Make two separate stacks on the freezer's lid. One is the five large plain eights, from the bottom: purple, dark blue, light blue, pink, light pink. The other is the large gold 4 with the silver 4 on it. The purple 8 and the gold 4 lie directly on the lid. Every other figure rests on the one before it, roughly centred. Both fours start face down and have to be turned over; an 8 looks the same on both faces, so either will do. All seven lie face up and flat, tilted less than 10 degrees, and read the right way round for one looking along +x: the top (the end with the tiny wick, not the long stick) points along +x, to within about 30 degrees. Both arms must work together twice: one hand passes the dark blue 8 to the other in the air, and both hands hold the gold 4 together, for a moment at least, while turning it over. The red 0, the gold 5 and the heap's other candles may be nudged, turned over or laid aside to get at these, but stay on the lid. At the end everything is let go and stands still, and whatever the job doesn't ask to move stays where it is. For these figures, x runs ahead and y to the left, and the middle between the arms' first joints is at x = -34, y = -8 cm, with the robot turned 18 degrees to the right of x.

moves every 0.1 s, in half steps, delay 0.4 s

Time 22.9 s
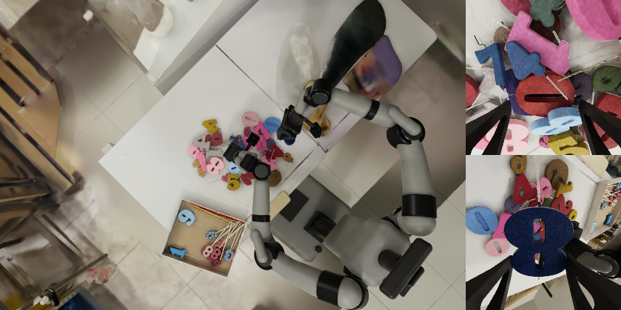C587 R546794286464585462469450419063e633739278 L508835266496599509583509445079e532771179

L507504503
L507502503500500498460
L507502503500500498460
L506504501500500498460
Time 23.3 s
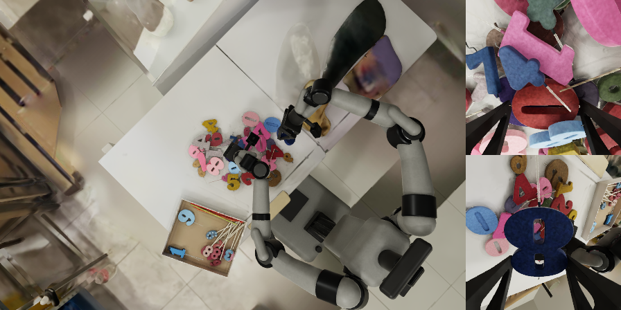C587 R546794286464585462469450419063e633739278 L508839266497600509583508444079e532772180

L504502499500500498460
L505502503500500498460
L505502505
L511500514
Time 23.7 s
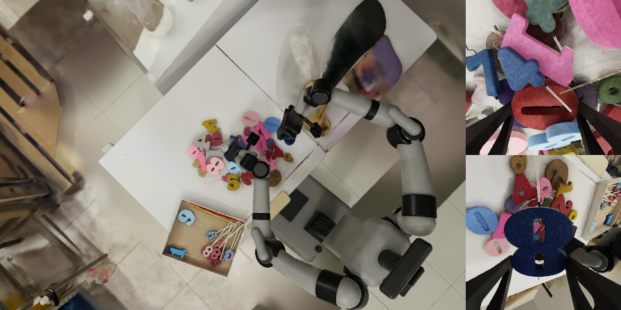C587 R546794286464585462469450419063e633739278 L509839267497600509583508444070e533772181

L514498522
L515494532
L514488536
L505480532
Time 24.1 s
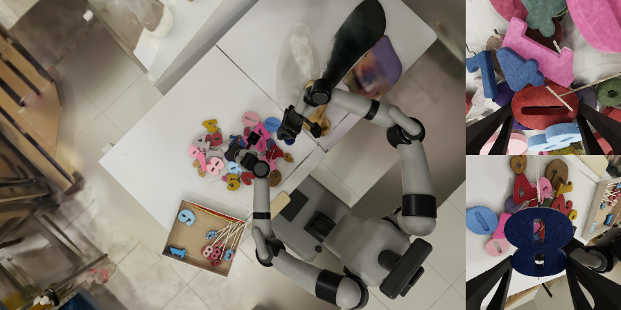C587 R546794286464585462469450419063e633739278 L509839268497600510583508444070e533772182

L496472527
L483460521
L481452519
L486440512
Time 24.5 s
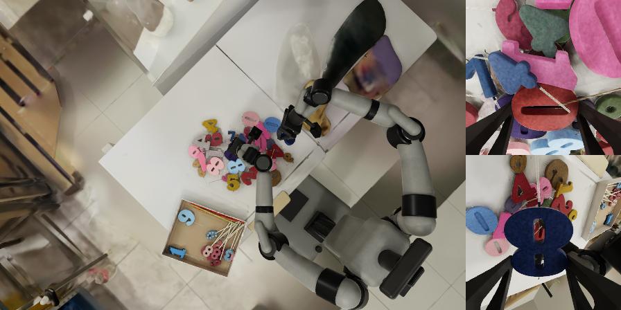C587 R546794286464585462469450419063e633739278 L512839273498600509583507445070e536772187

L489432508
L493440505
L492454501
L495476497
